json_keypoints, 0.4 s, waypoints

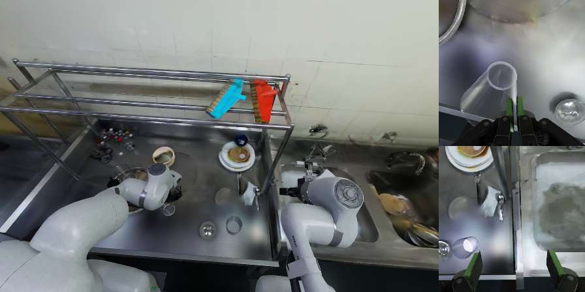R 348 -351 398, 48 1 -88, 1 -100 0, 87. L 375 224 161, 6 4 -100, 31 -95 -1, 7. Camera -40 -49 1096, 67 3 -74, 6 -100 2
{"right": {"points": [290.8, -352.2, 503.2, 347.8, -297.7, 398.1, 348.6, -405.2, 397.7]}, "left": {"points": [367.1, 219.4, 280.6, 379.0, 210.8, 160.7, 370.5, 236.6, 161.1]}}

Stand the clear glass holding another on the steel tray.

{"right": {"points": [290.8, -352.2, 503.2, 347.8, -297.6, 398.0, 348.6, -405.2, 397.7]}, "left": {"points": [390.7, 380.9, 269.3, 403.9, 378.5, 149.6, 398.0, 397.6, 150.3]}}
